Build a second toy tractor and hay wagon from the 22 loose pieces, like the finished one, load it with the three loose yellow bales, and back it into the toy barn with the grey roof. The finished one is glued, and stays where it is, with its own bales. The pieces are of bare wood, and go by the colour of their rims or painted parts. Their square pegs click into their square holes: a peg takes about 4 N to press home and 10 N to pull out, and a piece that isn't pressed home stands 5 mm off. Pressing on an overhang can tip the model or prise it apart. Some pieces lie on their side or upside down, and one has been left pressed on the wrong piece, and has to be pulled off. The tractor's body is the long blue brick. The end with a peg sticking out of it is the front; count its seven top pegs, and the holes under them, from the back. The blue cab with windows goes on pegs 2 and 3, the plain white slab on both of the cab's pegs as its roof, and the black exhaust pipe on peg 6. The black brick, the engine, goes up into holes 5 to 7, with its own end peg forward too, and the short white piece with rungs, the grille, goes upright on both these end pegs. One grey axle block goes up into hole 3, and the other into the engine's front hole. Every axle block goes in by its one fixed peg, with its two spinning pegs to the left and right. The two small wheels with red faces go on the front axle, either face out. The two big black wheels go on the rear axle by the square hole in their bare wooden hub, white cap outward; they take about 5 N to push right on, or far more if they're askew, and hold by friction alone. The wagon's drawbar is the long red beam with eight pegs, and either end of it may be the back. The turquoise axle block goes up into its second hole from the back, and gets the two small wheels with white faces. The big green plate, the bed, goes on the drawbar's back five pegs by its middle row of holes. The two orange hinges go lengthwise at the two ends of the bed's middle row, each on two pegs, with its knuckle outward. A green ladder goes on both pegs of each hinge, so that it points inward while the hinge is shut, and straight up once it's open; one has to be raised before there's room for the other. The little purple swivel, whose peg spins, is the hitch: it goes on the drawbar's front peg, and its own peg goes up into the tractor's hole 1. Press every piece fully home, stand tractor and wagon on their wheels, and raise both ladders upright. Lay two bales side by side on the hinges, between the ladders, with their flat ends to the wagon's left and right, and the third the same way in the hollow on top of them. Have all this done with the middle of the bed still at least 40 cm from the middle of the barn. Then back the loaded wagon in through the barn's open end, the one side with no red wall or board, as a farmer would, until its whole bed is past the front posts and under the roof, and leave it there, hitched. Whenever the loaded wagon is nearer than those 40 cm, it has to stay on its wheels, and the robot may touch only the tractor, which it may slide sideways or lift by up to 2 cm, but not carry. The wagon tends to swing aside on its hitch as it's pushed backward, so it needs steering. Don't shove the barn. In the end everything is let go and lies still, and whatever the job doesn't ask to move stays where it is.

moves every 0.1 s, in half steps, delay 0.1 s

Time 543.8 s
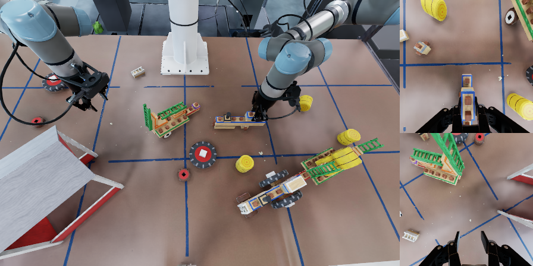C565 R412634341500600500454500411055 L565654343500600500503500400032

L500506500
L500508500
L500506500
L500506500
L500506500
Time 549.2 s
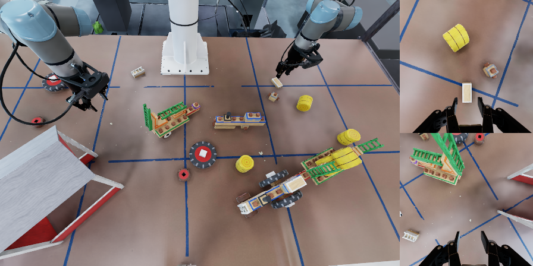C565 R412634341500600500454500411055 L614660411500600500408500460055

hold
hold
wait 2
L499530498502498499487
L500560496501498497487
L500578496501498497487
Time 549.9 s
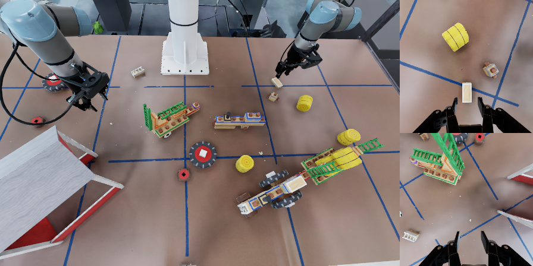C565 R412634341500600500454500411055 L614661411499600500408500460055

L501584497
L499568498500498500492
L500552500500498500495
L500532500500498500495
L500518500500500500495
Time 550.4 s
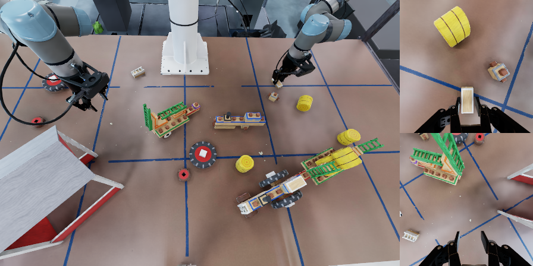C565 R412634341500600500454500411055 L614672411500600500409500459040

L500510500500500500486
L500506500500500500487
L500502500500500500487
L500502500500500500487
L500500500500500500493
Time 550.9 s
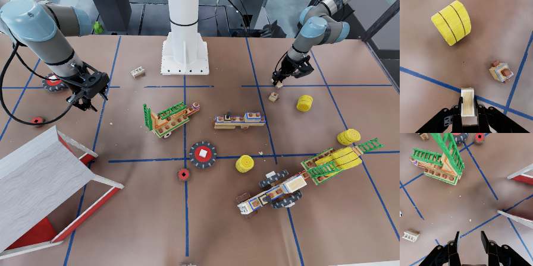C565 R412634341500600500454500411055 L614674411500600500409501459031

L500500500500500500493
L500500500500500500493
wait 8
L495466492500502500490
L489432483500506500490
L458412442500534500490
L433400403500562500490
L405406366500600500490
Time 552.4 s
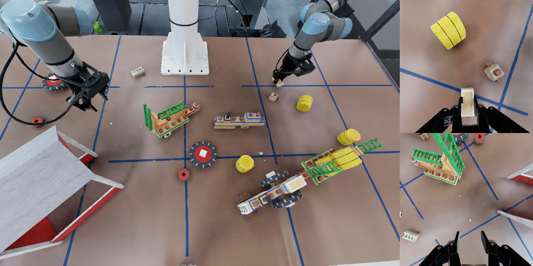C565 R412634341500600500454500411055 L612668408500600500407501464031

L383414340500628500490
L377420330500650500490
L373424325501662502490
L371424321501674502490
L368424316501682502490
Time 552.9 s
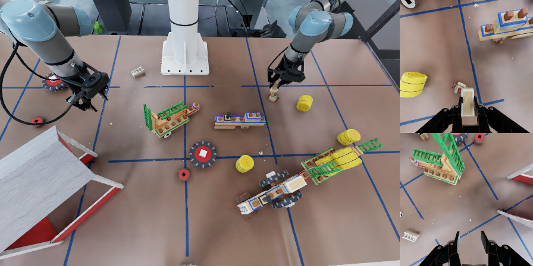C565 R412634341500600500454500411055 L597657387501600500403501523031

L363420308501688502490
L356416298500692500490
L356418298500682500490
L356418298500670500490
L373444320500638500490
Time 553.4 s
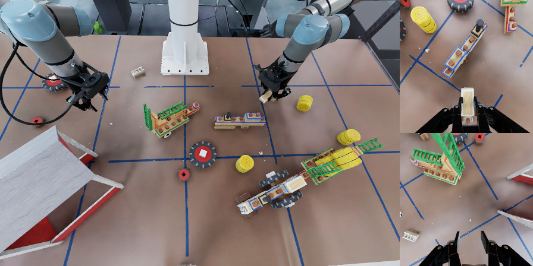C565 R412634341500600500454500411055 L580648365500600500445500584031

L389470345500608500490
L420484387500574500490
L451494431500542500490
L476498463500522500490
L491498482500510500490
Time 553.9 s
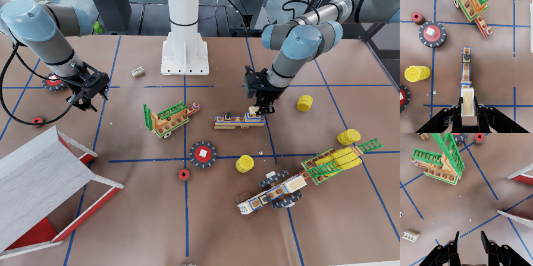C565 R412634341500600500454500411055 L566644345500600500494500600031

L496498491
L501498494
hold
hold
hold
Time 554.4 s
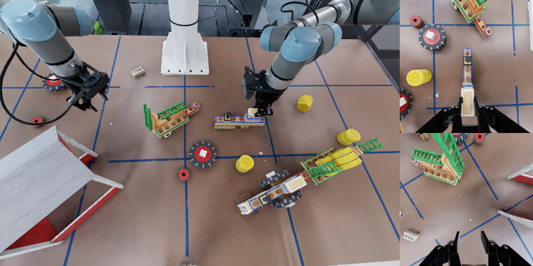C565 R412634341500600500454500411055 L565644343500600500498500600031

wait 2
L502510506
L502520511
L500520512
L499518510
L499512506
L498508504
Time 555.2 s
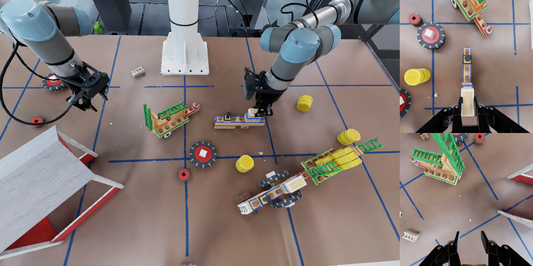C565 R412634341500600500454500411055 L565645344500600500497500600031

L498504504
L498502501
L498502501
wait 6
L500500500
L500502500
L500504500
L500504500
L500506500
L500506500
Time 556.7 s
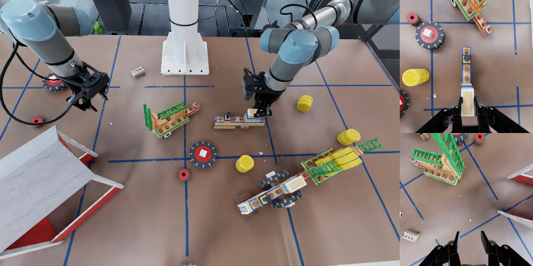C565 R412634341500600500454500411055 L565646344500600500497500600031

L500506500
L500506500
L500506500
L500506500
L500508500
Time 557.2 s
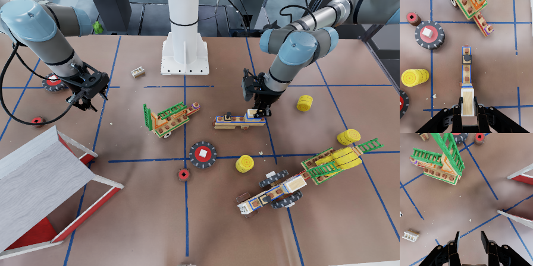C565 R412634341500600500454500411055 L565647344500600500497500600031

L500508500
L500508500
L501506502
L501508502
L501508502
